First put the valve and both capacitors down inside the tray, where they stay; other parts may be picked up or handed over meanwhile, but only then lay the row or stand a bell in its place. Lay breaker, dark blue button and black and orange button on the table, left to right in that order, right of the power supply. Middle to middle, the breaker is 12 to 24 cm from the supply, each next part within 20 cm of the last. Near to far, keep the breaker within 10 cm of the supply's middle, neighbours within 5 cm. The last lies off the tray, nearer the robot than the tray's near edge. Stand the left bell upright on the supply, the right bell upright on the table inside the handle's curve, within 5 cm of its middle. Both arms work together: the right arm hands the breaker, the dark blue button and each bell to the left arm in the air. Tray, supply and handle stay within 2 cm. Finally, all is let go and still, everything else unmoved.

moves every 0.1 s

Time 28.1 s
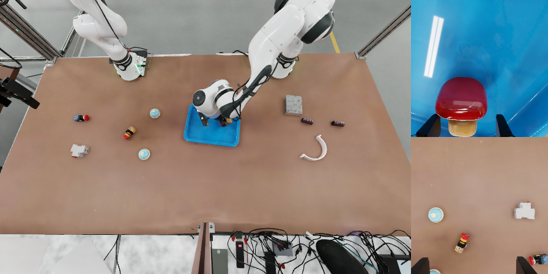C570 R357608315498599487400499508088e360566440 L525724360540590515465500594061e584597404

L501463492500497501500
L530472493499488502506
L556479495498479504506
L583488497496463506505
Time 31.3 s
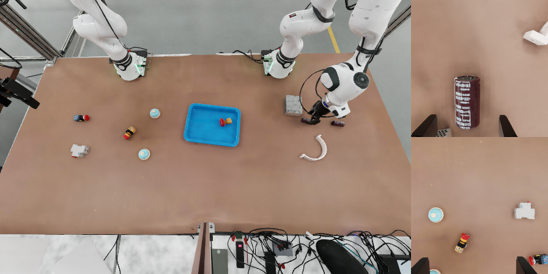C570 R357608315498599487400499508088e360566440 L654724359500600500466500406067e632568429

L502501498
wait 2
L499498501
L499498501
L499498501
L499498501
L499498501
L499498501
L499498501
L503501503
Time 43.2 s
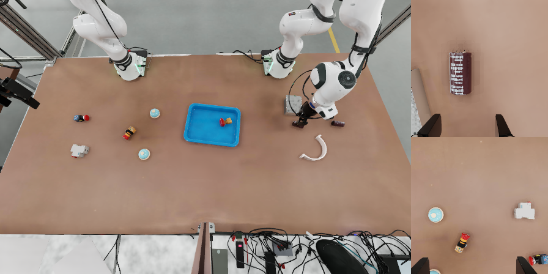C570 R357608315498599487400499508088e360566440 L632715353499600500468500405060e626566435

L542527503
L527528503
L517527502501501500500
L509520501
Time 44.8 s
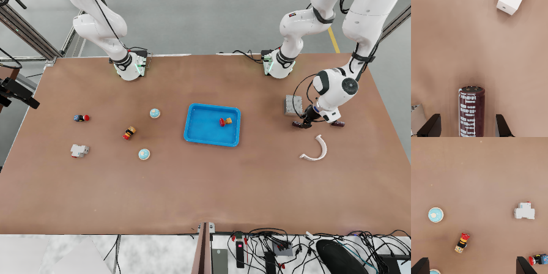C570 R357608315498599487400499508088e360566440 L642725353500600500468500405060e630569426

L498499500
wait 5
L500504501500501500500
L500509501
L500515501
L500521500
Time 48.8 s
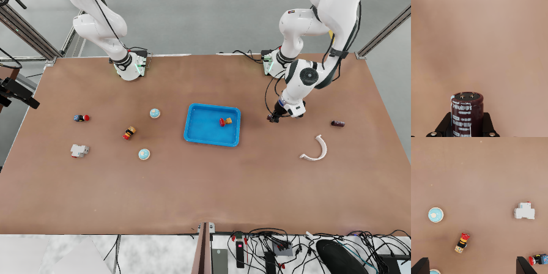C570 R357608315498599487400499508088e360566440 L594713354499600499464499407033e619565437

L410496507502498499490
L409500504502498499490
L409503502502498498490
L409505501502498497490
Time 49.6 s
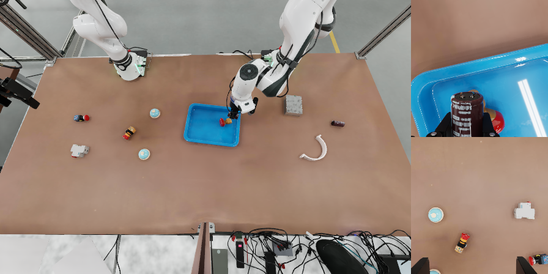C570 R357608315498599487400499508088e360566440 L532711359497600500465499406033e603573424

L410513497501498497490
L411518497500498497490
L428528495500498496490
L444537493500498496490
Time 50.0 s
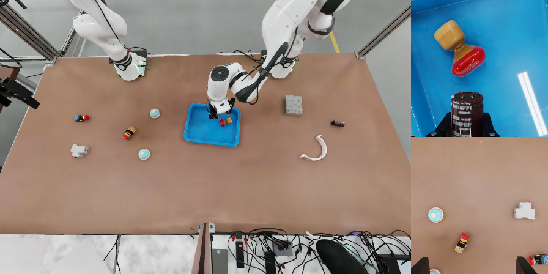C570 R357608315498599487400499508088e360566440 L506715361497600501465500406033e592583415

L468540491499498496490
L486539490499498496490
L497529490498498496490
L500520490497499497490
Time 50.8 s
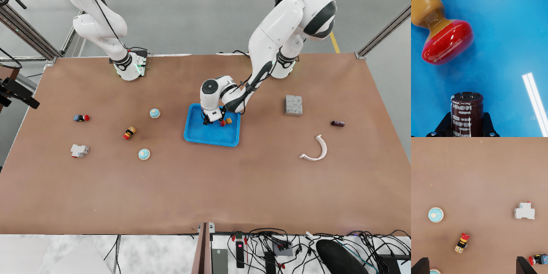C570 R357608315498599487400499508088e360566440 L500730360499600503465503406033e584593408

L498512495496499498490
L499511495497499498490
L499507494497499498490
L499504494496499498490
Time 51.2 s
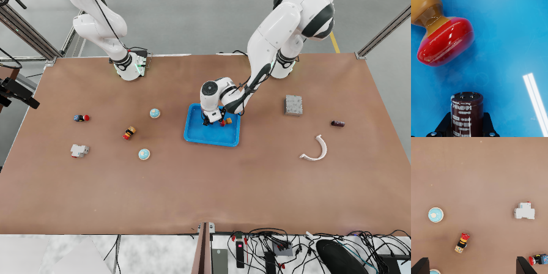C570 R357608315498599487400499508088e360566440 L500732360499600504465503406033e583595407

L498502494496499498490
L499502494496499498490
L499501494496499498525
L499501494496499498525
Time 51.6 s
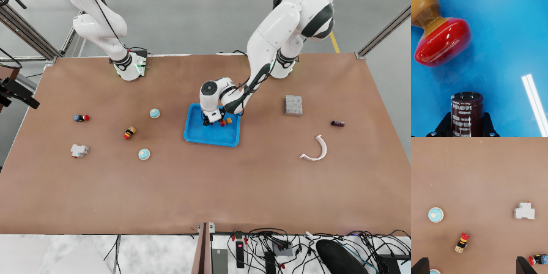C570 R357608315498599487400499508088e360566440 L500732359499600503465502406033e583595407

L499501496497499499525
L499501498498499499516
hold
hold
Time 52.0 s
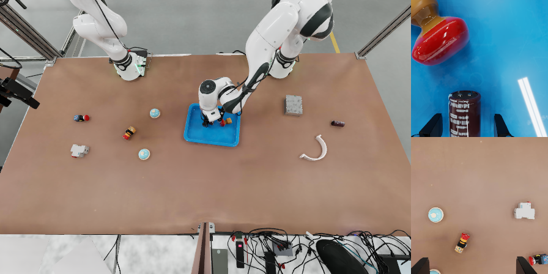C570 R357608315498599487400499508088e360566440 L500733358501600500466500406057e582595408

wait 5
R497506500 L500493500
R494512499 L500486500
R486531499501495500500 L500473501
R479548498502491500500 L502461502
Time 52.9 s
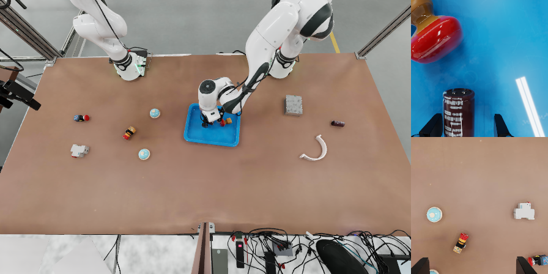C570 R355612314498599488400499506088e359566440 L499731357500600499467499406057e582594408

R470568498505481500500 L514454505
R465580499507473499500 L525451507
R464587498509466499500 L552458509503500499510
R465589497509463499500 L576466512504500500510
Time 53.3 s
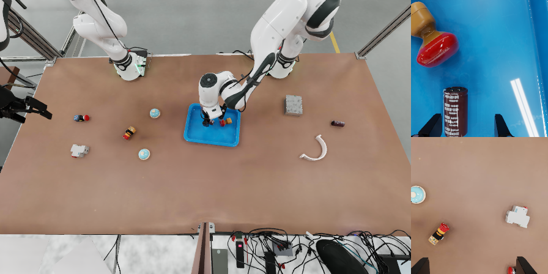C570 R345631314498600494402497483088e358567438 L500721354500600496467496406058e585590411

R466588495509462500500 L597477515505499500509
R468587495509462501500 L608482516504498501500
R467585495508461503500 L610487518503498501500
R465585495508461504500 L609489519503498501500
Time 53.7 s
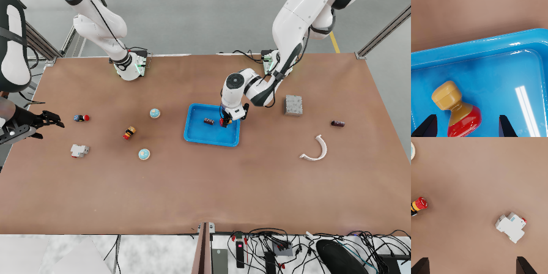C570 R333661312497600504419500441088e356570426 L531717352502600499469499405067e599578417

R462585496507460507500 L607490519502498501500
R460585497507460508500 L605491518501498502500
R460585498506460509500 L605491516501498502500
R460585498505460510500 L604491516501497502500
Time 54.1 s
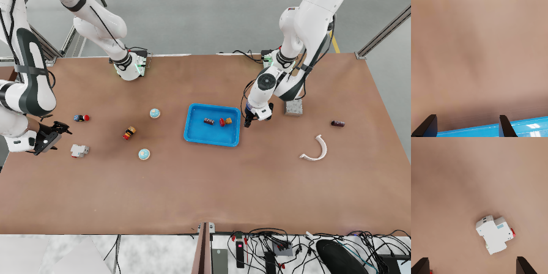C570 R322687311487599507450500414088e355576415 L561716352502600500471501404067e610571425

R462584499504461510500 L603491515500497502500
R465583499503463509500 L601491515500497502500
R473574500503471507500 L600492515500497502500
R478565501502479505500 L598492515500497502500
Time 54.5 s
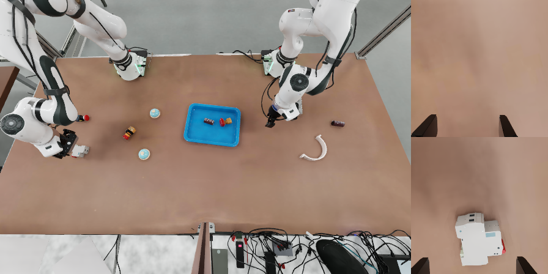C570 R312712310477597504482500402088e352582405 L592716352502600501474502404067e617567431

R485548500501487503500 L596492514499497502500
R490534500500492502500 L594493514499497502500
R493519500500495502500 L593493514499497503500
R495510500500496502500 L592494514499498503500
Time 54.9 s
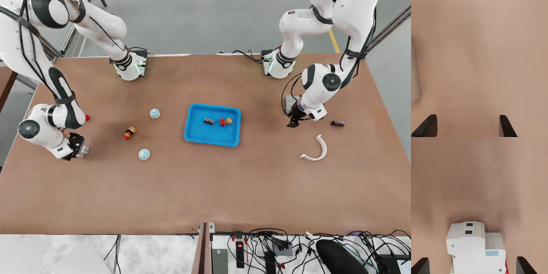C570 R310723310475597503489500401088e351587400 L622716352502600501477502403067e624566434

R496504500500497502500 L591494513499498503500
R496502500 L589495512499497503500
R496501501 L587495510499497503500
R496502501 L586495506499497503500
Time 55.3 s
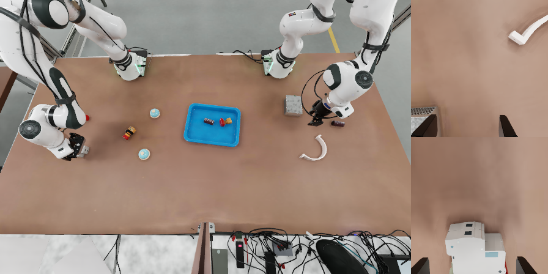C570 R310724310475597503489500401088e351588400 L649715354502600501479501402067e629566435

R496502501 L586497502499497503500
R497502501 L587501501500497503500
R498502502 L585509500502498503500
R499502502 L584515500502498504500
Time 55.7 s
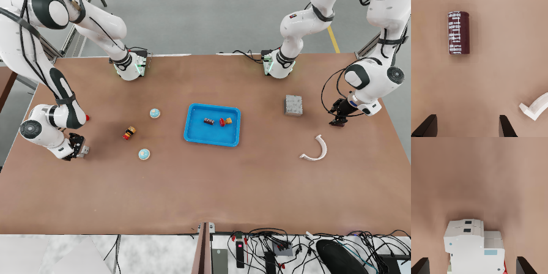C570 R309724309474596502491500400088e351588399 L678713354503600498482499402067e635567433

L570524499502499504500
L558530498502500504500
L536532498502500504500
L519530497501500504500
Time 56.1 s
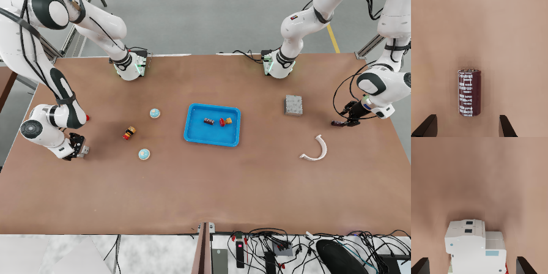C570 R309724310474596502491500400088e351588399 L700720355503600501483501401067e643573422

L506522497500500504500
L499515497499500503500
L497507498498500503500
L496503499498500503500
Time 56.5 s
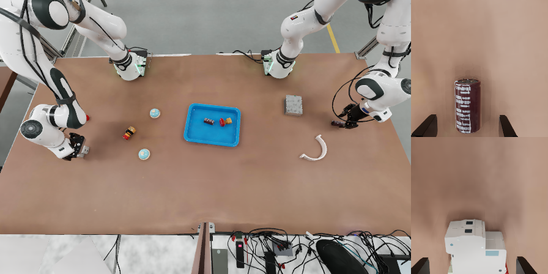C570 R309725310474596502491500400088e351588399 L701725354503600502483503402067e645576417

L496501500498500503500
L496501500498500503500
L496501500498500503500
L496501500498500503500
L496501501498500503500
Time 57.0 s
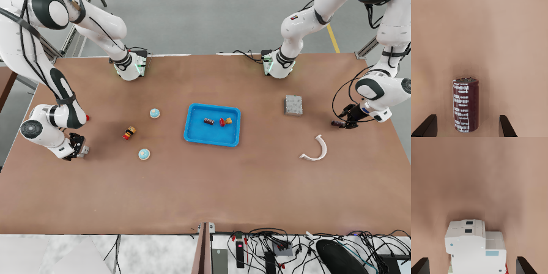C570 R309725310474596502491500400088e351588399 L701725353501600501483502402067e645576417

L497501501
L498501502
L498500502
L498500502
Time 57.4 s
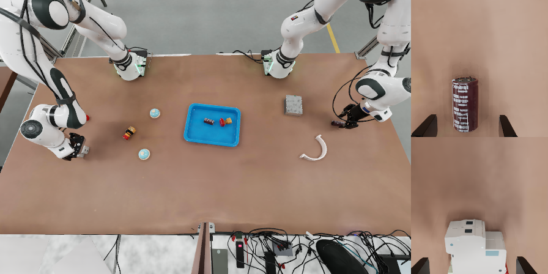C570 R309725310474596502491500400088e351588399 L701725353500600500483500401067e646576417

L498500501
L498500502
L498500502
L499500502
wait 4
R503502499 L505501502
R505505497 L509504504
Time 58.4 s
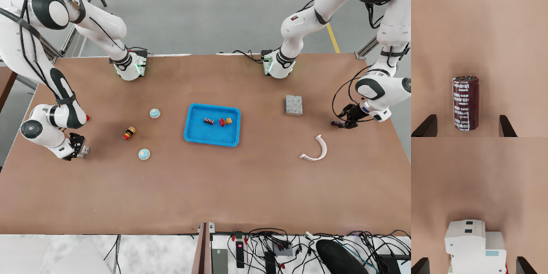C570 R309725310474596502491500400088e351588399 L701725354500600500483500402067e646576417

R505510497500501499500 L511511504
R504515497 L512517504500499499500
R503519497 L509523501
R502523496 L505527499
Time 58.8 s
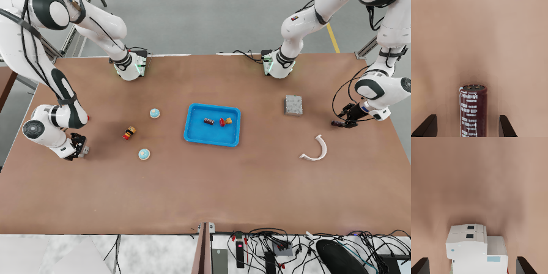C570 R310726310474596502492500400088e351588399 L703728356500600500483500401067e648577416

R501525496 L503524497
R501526495 L503519496
R500523495 L504511495
R500519494 L505505494
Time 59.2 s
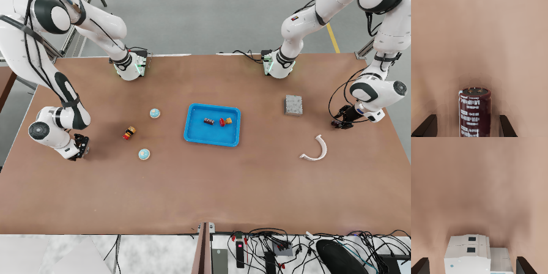C570 R311731311474597502493500400088e351590397 L702734357500600501484501401067e649580413

R499514493 L505502493
R498510493 L505502493
R498508493500503500494 L505501493499500500460
R498508493500503500494 L505500494500500500460
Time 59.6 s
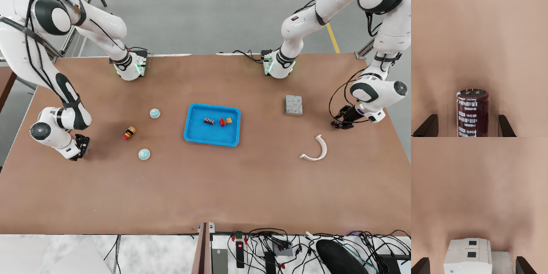C570 R311732311474597502492500400084e351591396 L703734356500600500484500401057e649580413

R498508493500503500489 L504500496500500500460
R498507493500502500494 L502501498500500500460
R498505493500501500489 L500501500501500501468
R499503495500501500494 L500502500501500501468
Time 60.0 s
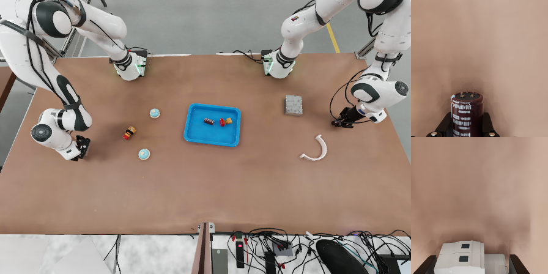C570 R310734310474597502491500400073e350592395 L704733355500600500484500401032e650580413

R500500497500501500460 L500502500501500501468
R500498499500500500460 L500501500
R500497500500500500460 L499494500
R500498500500500500460 L499486501
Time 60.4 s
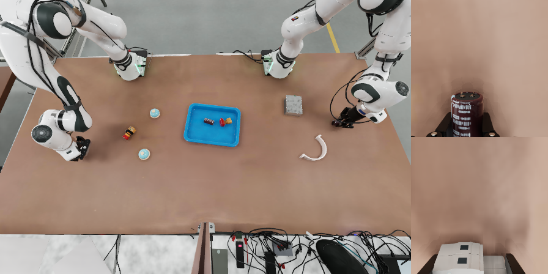C570 R310734309474597502490500400068e350593394 L704733355500600500484500401032e650580413

R500497500500500500460 L499471501
R500497500 L498458502
R500491500 L482445502
R500484500 L465437503
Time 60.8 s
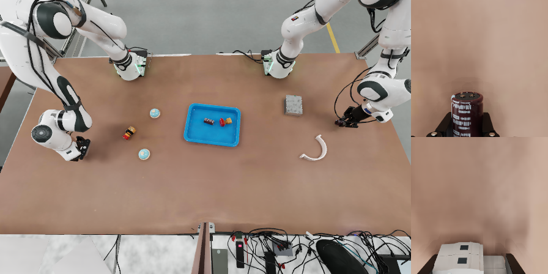C570 R310734309474597502490500400068e350593395 L703726352498600499484499401032e647577416

R501470501 L432443502
R501458503 L404454504
R511449508501504499490 L384470506
R521445512501507499490 L377482508
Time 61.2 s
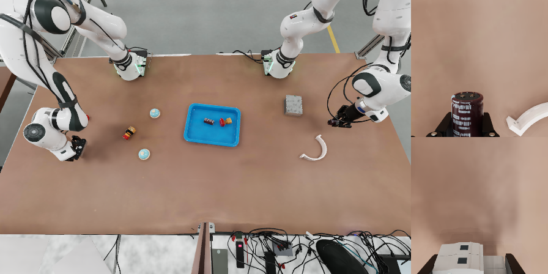C570 R310725307473596503488499401068e351590398 L678714347498600500484500401032e637570425

R543451520501522499490 L379489509
R562459528500536499490 L384492508500500497490
R575472534500548498490 L389492505499500496490
R579481536500554497490 L391492503498500496490
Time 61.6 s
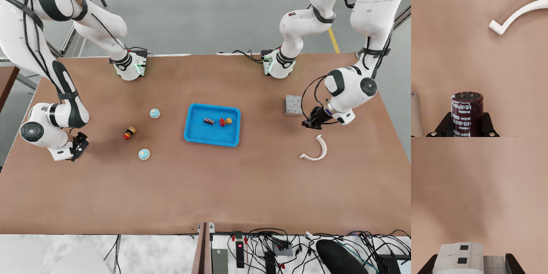C570 R325714312475596512452498412068e357584403 L640714346497600502483502401032e628567430

R575487538500557497490 L393492501498500496490
R570490537500559498490 L394493500498500496490
R567491536500559498490 L396493498498499497490
R567491536500560498490 L396493494497499497490
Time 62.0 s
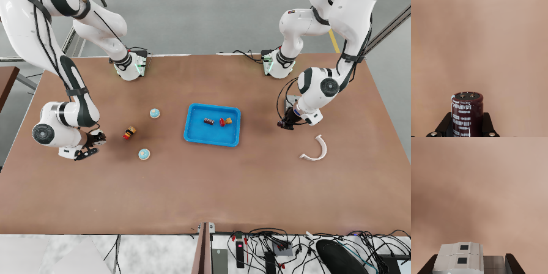C570 R347713320487596523410498457068e363582405 L604713345497600502483501401032e620567430

R568490536500560498490 L397495490498499497490
R569489537500560497490 L396499488499500496490
R569488538500560497490 L395503486500500496490
R569488538500560497490 L394505484500500496490
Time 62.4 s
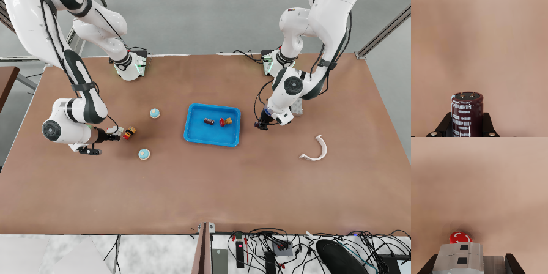C570 R366713326501596526401498511068e366580408 L574711343497600500483499401032e614569427

R569488537500560498490 L394509483500499496490
R569489536499560498490 L394512482500499496490
R569489537498560498490 L408523483500499496490
R568489537498560498490 L420532483500499496490
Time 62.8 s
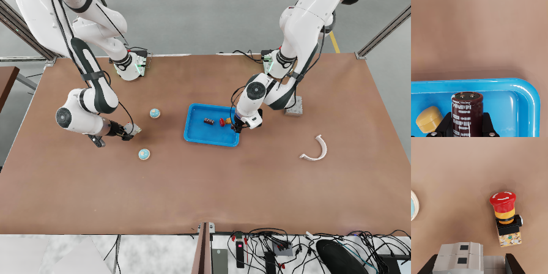C570 R390712333517597519432497573068e369575416 L537714340496600501483501401032e601578415

R568489538498560498490 L450542485499499495490
R568488539498559498490 L475548487498499495490
R563488537498548497490 L494540489498499495490
R557488536499537497490 L502529489497499496490
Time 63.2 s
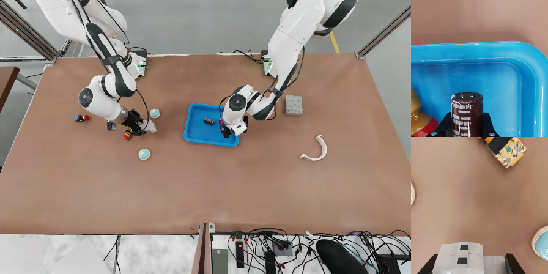C570 R412711341523597506481498598068e372571425 L526727339497600505483504402032e593589406

R542489529499523497490 L503518489496499497490
R529490522499514497490 L502512491495500497490
R515492515499508498490 L502508493495500497490
R507493511499505498490 L502506494495500497490
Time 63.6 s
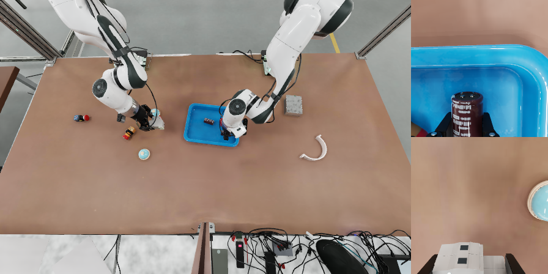C570 R422710346524597503495498600068e374570429 L527732338497600505484504401032e592592403

R502493509499504498490 L502504494495500496490
R500493508498503498490 L502504494495500496490
R500493508498502498490 L502504494495500496490
R500493509498502498490 L502504494495500497490
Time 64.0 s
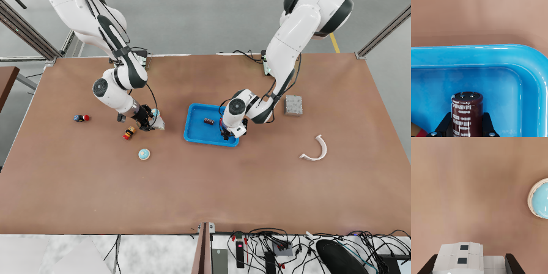C570 R422710346524597502497498600068e374570429 L527732338498600504484504401032e592592404

R500493510499502498490 L502503494495500497525
R500493510499502498490 L501503495496500497525
R500493509 L501502497497500498525
R500494507 L501501498499500499516
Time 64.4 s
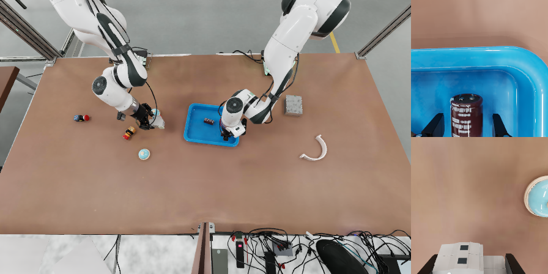C570 R422709347525597502498499600068e373569431 L527733337500600501484501401056e591592404

R500496504
L500496499
L500496500
R500502498 L501497501
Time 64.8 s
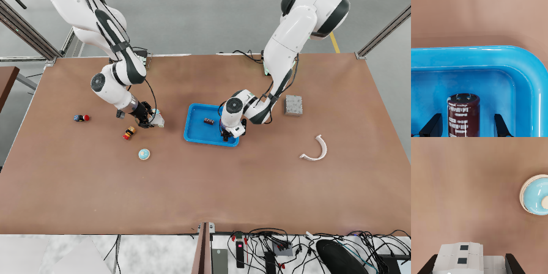C570 R422708349526597501499499600068e372569433 L527733336500600500484500401057e590592404

R501502497 L501498502
R501502497 L501498502
R501502497 L501498502
R501502497 L501498502
R501502497 L501498502
R501502497 L502498502
R501502497 L502498502
R508502500 L501491502
R516502503 L501484502
R539503510 L501470501
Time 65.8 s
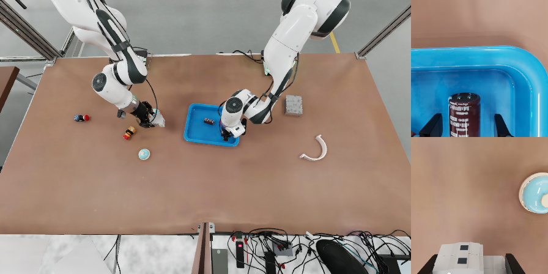C570 R424708350526597501498500600068e373569433 L527732336501600500484500401057e591591405

R558503516 L501459501
R579503523 L495449508501499505531
R591503527 L490444516502497510531
R594504528 L476445536504494521529
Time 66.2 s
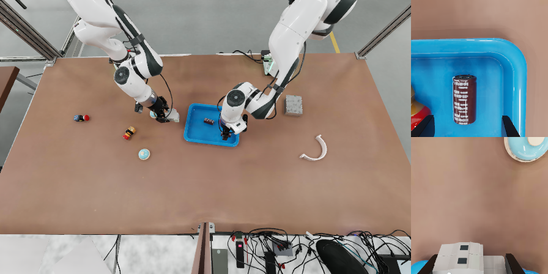C570 R444708357527596501498499600068e377570433 L524719335498600499485499401072e594587408

R593505526 L468448554505492529516
R581506520 L461455566504491534500
R571506514 L461462571502490535500
R553506507 L468472565500490531500
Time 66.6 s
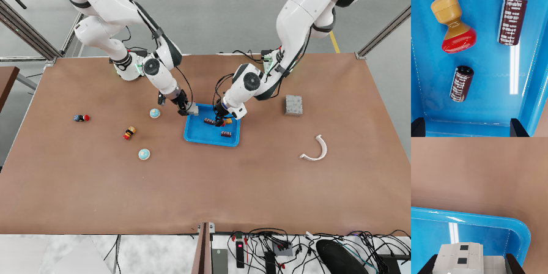C570 R471708368528596502498498600068e387573431 L507704352464593505493503400088e601577417

R538505502 L476480556498490525500
R523504497 L488488539497492516500
R513502495 L495492525497494508500
R505501494 L502495511497496503500
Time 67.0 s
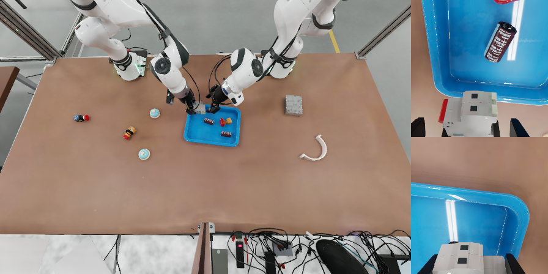C570 R482709370528596502499498600068e391575429 L496698369443582503499502400088e605573422

R501500494 L505497503498497501500
R500501495 L509498499498497500500
R499501495 L510499497498497500500
R499501495 L511499497498497500500
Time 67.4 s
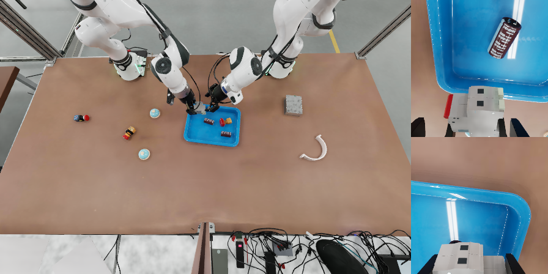C570 R482709369527596502499499600068e392576429 L495697370443582502499502400088e604573422

R499501496 L511499497498497500500
R499501497 L511499497498497500500
R499501498 L510499497497497500500
L510499498498497500500
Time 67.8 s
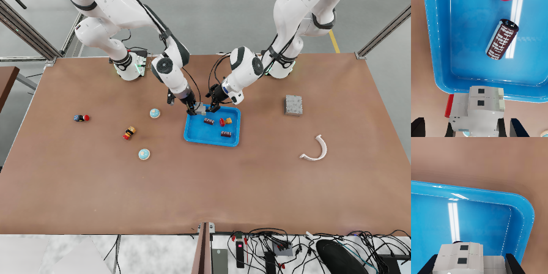C570 R482709368526597501499500600068e392576429 L496697370442582501501502400088e605573423

L507499500
L505499500
L502499499
hold
